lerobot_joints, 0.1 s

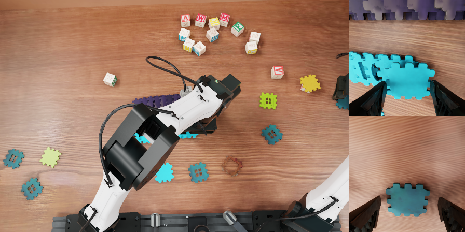R joints -33 131 97 -55 -1 -21, 362 -485 19, 1 0 -100, -21 -98 0, 76. L joints -46 128 90 -64 -8 -50, 273 7 27, -3 24 -97, 6 -97 -24, 52. Camera 34 33 887, 31 2 -95, -2 -100 -3
{"right_j1.pos": -32.7, "right_j2.pos": 131.1, "right_j3.pos": 96.5, "right_j4.pos": -54.7, "right_j5.pos": -0.6, "right_j6.pos": -20.8, "right_grip.pos": 80, "left_j1.pos": -46.4, "left_j2.pos": 127.6, "left_j3.pos": 90.0, "left_j4.pos": -63.9, "left_j5.pos": -8.2, "left_j6.pos": -49.7, "left_grip.pos": 54}

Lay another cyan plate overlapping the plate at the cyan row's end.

{"right_j1.pos": -32.5, "right_j2.pos": 131.0, "right_j3.pos": 94.7, "right_j4.pos": -54.1, "right_j5.pos": -0.7, "right_j6.pos": -19.7, "right_grip.pos": 80, "left_j1.pos": -46.4, "left_j2.pos": 127.3, "left_j3.pos": 89.2, "left_j4.pos": -62.5, "left_j5.pos": -8.0, "left_j6.pos": -50.2, "left_grip.pos": 50}
